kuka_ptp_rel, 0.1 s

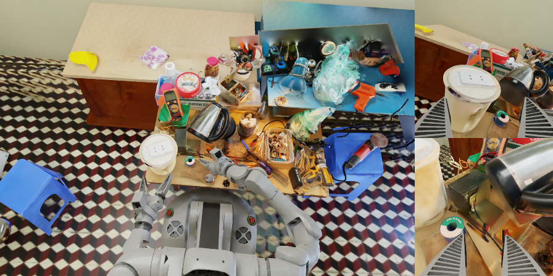R joints -46 -35 -42 -120 63 -62 -26, 529 46 98, 53 47 -70, 66 -75 1, 62. L joints 142 -18 -9 -168 -17 31 -12, 356 252 242, 93 -2 -35, 10 -94 33, 119. Camera -15 20 1403, 45 2 -89, 8 -100 2

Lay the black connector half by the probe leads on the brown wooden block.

R: PTP_REL {A1 -1.65, A2 -0.78, A3 2.03, A4 -0.87, A5 1.38, A6 0.06, A7 -1.85}
R: GRIP(61.7)
L: GRIP(119.1)
